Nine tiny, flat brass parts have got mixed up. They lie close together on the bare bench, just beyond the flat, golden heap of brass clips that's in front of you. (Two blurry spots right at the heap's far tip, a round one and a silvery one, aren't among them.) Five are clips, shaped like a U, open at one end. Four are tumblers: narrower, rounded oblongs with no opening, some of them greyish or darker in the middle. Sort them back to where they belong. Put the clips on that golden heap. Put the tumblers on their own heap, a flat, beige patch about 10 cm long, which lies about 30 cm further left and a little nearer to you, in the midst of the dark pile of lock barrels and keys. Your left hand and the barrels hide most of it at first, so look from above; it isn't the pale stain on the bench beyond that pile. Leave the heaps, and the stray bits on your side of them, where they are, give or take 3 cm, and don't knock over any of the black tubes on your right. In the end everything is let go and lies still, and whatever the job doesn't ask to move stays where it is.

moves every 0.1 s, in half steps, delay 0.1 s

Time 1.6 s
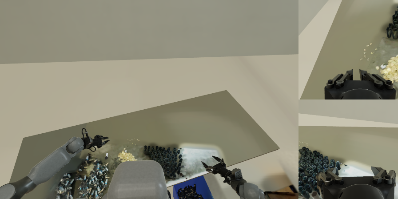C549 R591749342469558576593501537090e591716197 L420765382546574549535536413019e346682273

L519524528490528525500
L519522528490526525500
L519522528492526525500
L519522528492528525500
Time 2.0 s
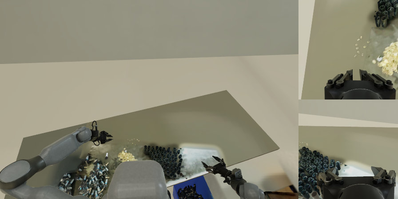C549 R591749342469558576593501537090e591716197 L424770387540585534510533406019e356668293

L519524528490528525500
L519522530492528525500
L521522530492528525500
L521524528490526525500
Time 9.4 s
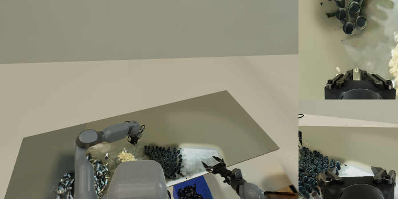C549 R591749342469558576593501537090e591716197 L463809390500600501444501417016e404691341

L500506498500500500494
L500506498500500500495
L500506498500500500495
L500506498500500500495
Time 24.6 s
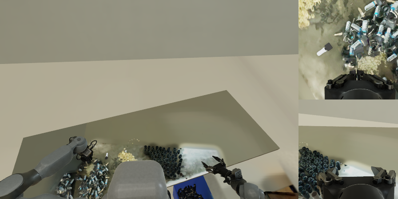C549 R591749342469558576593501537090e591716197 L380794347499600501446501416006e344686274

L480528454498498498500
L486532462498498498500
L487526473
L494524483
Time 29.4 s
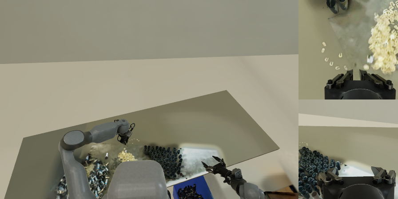C549 R591749342469558576593501537090e591716197 L448801389500600501449501414018e392682335

L537510516
L527514511
L525518510
L527518509
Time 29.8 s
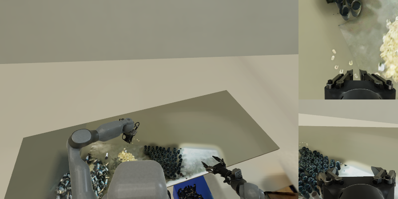C549 R591749342469558576593501537090e591716197 L454803392500600501449501414018e399685339

L516510506
L508512503
L506516501e498524502
L508518499e498526502
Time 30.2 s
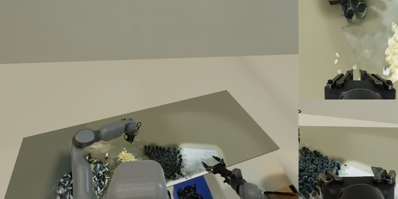C549 R591749342469558576593501537090e591716197 L456805393499600502449501414018e401688340

L506516497
L502514500
L502516500
L502514500
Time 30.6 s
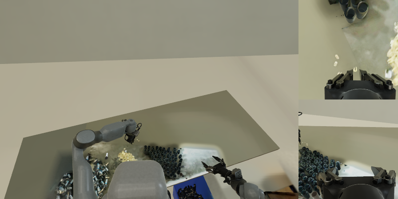C549 R591749342469558576593501537090e591716197 L457808392500600501449501414018e401691340

L502508500
hold
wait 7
L500504498500498500495
L500506498500498500495
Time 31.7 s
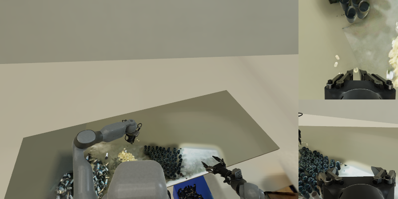C549 R591749342469558576593501537090e591716197 L457809393500600501450501414018e402691340

L500506498500500500494
L500506498498500500494
L500506498498500500495
L500504498500500500495
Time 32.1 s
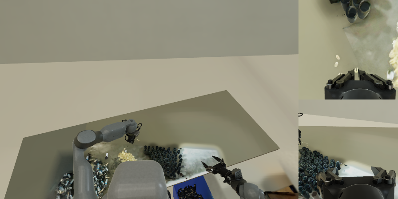C549 R591749342469558576593501537090e591716197 L457809393500600501450501414010e402691341

L500504496500500500495
L500504498500500500495
L500484498500500500495
L500466498500500500495
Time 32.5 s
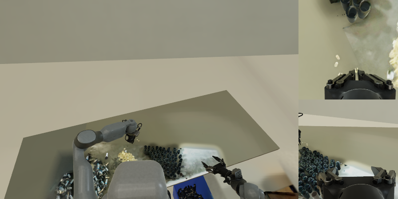C549 R591749342469558576593501537090e591716197 L457809393500600501450501414009e402691340

L498468500500500500507
L497480506
L498492502
L498492500
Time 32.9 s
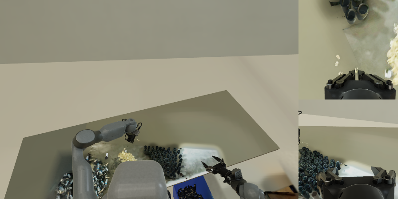C549 R591749342469558576593501537090e591716197 L457806393500600502449501414009e401689340

L498492500
L500494502
L500496502
hold
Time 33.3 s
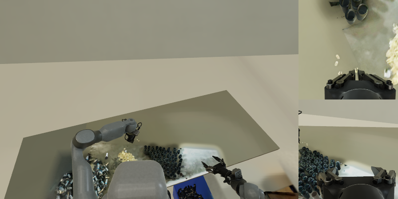C549 R591749342469558576593501537090e591716197 L457805392500600501449501414009e400688340

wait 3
L496494482500502500500
L494488463500506500500
L493488449500512498500
L492492443500516500500
L488496441500516500500
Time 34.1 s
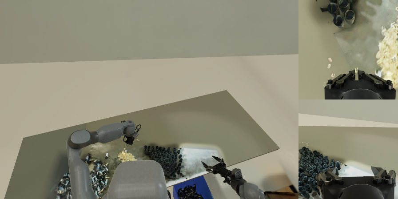C549 R591749342469558576593501537090e591716197 L455803384500600501444501417009e395685337

L490500439500516500500
L490504441500514500500
L493506447500512500500
L494506463500510500500
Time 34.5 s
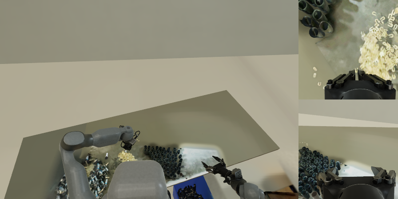C549 R591749342469558576593501537090e591716197 L453803372500600501437501423009e390683334

L495508471500508500500
L496508476
L496508478500504500500
L498508484
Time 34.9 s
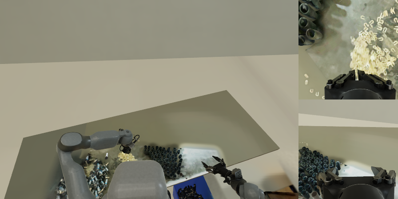C549 R591749342469558576593501537090e591716197 L452804367500600501434501425009e387682333

L497506488
L497508490
L497512490
L499514490
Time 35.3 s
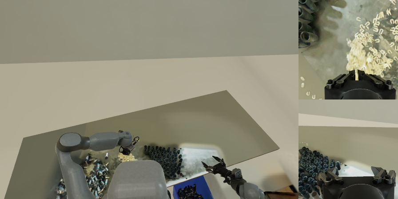C549 R591749342469558576593501537090e591716197 L451805365500600501434501425009e386683332

L499514488
L499508492
L498504496
L500504500
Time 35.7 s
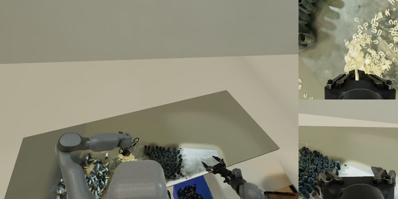C549 R591749342469558576593501537090e591716197 L451806364500600501434501425009e386683332

L500504500
L500504500
hold
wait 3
L502494502500502500514
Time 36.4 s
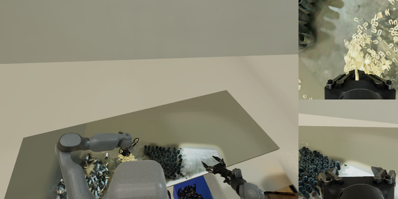C549 R591749342469558576593501537090e591716197 L451807364500600501433501425009e386683332

L502488504500502500507
L508478521500502500500
L514472538500504500500
L521476554502506500500
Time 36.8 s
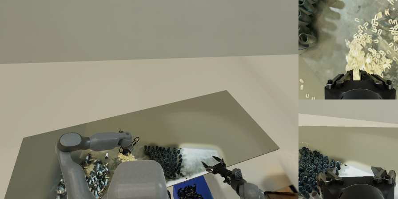C549 R591749342469558576593501537090e591716197 L453804367500600500431501427017e388682333

L520482558502508500500
L520488558500508500500
L520492558500508500500
L520496558500508500500
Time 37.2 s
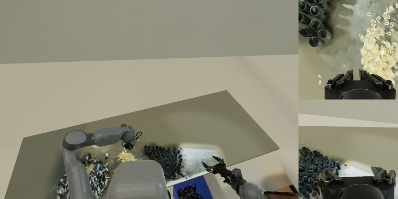C549 R591749342469558576593501537090e591716197 L457802378501600501426501432017e395682336

L520498558500508500500
L520500560502508500500
L520502560502508502500
L520504558500508502500
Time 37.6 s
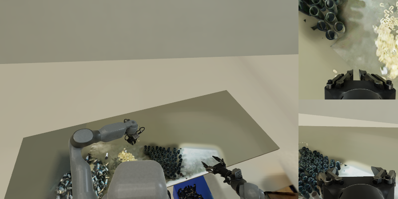C549 R591749342469558576593501537090e591716197 L462802390500600501422501438017e402685340

L519506554500506500500e533534515
L509502535e513530507
L509508527500502500500
L513510527
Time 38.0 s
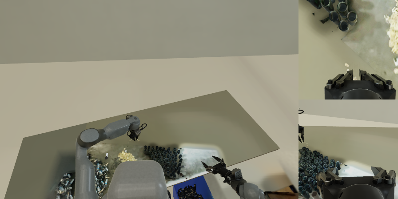C549 R591749342469558576593501537090e591716197 L465803398500600501419501441017e408690342

L512512525
L504506517500500500500
L501508508e496526502
L502512504e494528501
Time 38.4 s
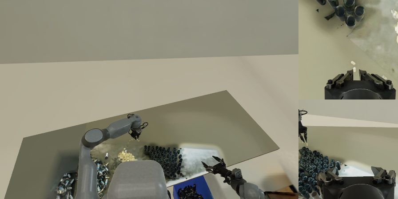C549 R591749342469558576593501537090e591716197 L466805402500600502418501442017e411693343

L504516500
L500512504
L502512502
L502514500
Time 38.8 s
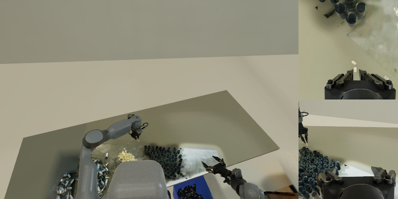C549 R591749342469558576593501537090e591716197 L466808402500600501419501441017e411697343

L500512500
L500504500e494516499
Le494514499
L500504496
